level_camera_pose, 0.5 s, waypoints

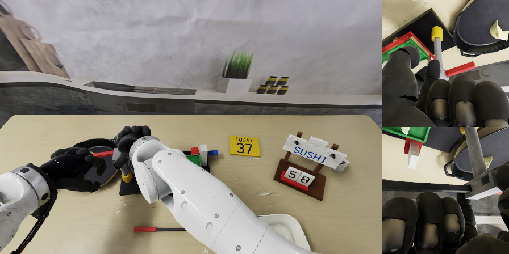R -204 480 351, -57 82 -9, 11 -3 -99, 40, tips -46 -136 188, -29 -186 189, -26 -129 97, -21 -133 86, 2 -125 79. L -235 461 265, 43 90 6, -13 -1 99, 18, tips -31 135 199, -12 156 191, -20 121 110, -9 124 99, -1 121 84. Camera 615, -1 72 70, 100 1 0
R449620338443582491511497401040t500500500i500500500m500500500r500500500l500500500 L441615316543590506487499599018t500500500i500500500m500500500r500500500l500500500

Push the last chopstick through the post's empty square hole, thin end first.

R449621338443582491511496401000 L457636298542591503493500600022t501501500i500499500
